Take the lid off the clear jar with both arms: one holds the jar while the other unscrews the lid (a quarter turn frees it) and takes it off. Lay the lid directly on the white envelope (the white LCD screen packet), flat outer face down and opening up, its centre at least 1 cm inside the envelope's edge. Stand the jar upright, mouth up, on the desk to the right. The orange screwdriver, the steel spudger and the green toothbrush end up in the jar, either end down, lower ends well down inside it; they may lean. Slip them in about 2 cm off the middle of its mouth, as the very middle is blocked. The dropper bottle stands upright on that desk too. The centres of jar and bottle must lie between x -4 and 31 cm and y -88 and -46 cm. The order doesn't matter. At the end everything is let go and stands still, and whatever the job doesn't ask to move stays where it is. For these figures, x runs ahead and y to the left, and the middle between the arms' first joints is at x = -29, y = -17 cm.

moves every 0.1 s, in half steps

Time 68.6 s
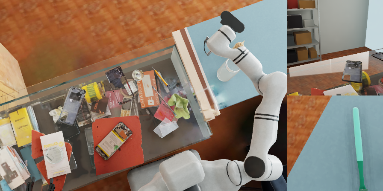C580 R580805358512596526575508434010e605730299 L413786225508534594600500492062e457767151

R499460502
R499486502
hold
hold
R499472504499508515490
R500444506499514529490
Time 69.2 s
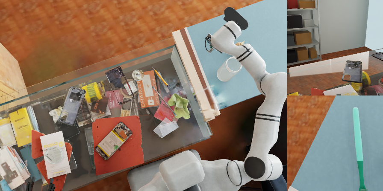C580 R579798358506597525572514432010e607727298 L413786225508534594600500492062e457767151

R510428508499518534490
R512428502499520535490
R513426498499520535490
R516424495498518533490
R516424490498518533490
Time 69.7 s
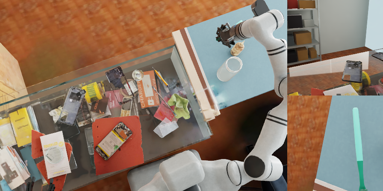C580 R580779358479595525552532421010e617720293 L413786225508534594600500492062e457767151

R515424488499520534490
R518428485499520534490
R520430484498518533490
R521436482496518532490
R517438480497518535490
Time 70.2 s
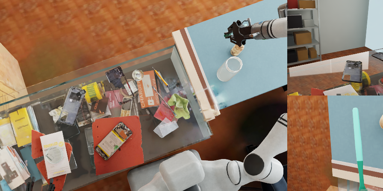C580 R582760353454584528527543414010e629716286 L413786225508534594600500492062e457767151

R518440478495518534490
R520444479494518532490
R518446478493518534490
R518448478493516534490
R518452478491516533490e531514477
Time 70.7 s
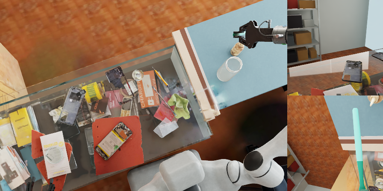C580 R585744347434568532500542409010e639717278 L413786225508534594600500492062e457767151

R516454478489516534491e528518478
R516464478487514532491
R516464478487512532491
R516466478485512533490
R518470478483512532491
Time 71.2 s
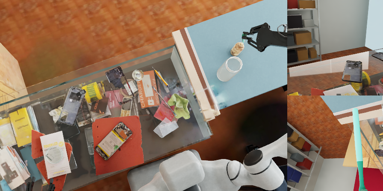C580 R588733341419549533478527406010e646722272 L413786225508534594600500492062e457767151

R520480477483510532491
R520486477482510534491
R521502480482508530491
R520512484484506522491
R515512488488504517491
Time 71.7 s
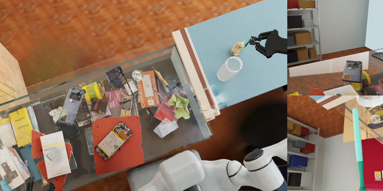C580 R592731336411532533467506406010e651729267 L413786225508534594600500492062e457767151

R509512492494502511491
R508514496496500507491
R505514497496500505491
R505512497496502505491
R506512496
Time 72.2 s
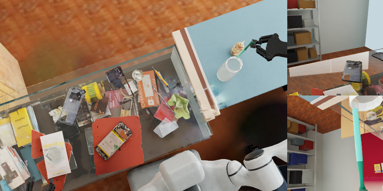C580 R594734335410529533466501406010e652734265 L413786225508534594600500492062e457767151

R505510497499502504491
R503506499e499514502
Re498510506
hold
hold
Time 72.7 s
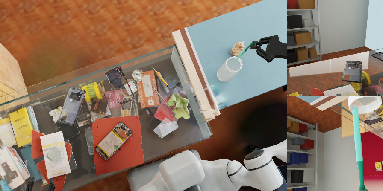C580 R594736335410527533465500406010e652736264 L413786225508534594600500492062e457767151

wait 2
R492508504
R487516506
R492530504
R497540501
R502560501
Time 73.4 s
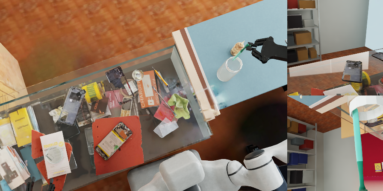C580 R592742335410527533466501406010e653741264 L413786225508534594600500492062e457767151

R502570501
R504554501
R502552501
R502560501
R502556501
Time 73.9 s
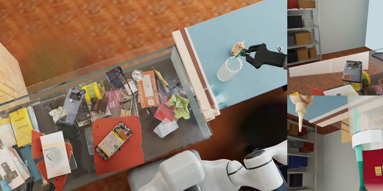C580 R592757335410528533466501406010e652750261 L413786225508534594600500492062e457767151

R502544501e491532503
R500540500e491530503
R496536501
R497526501
R499522502
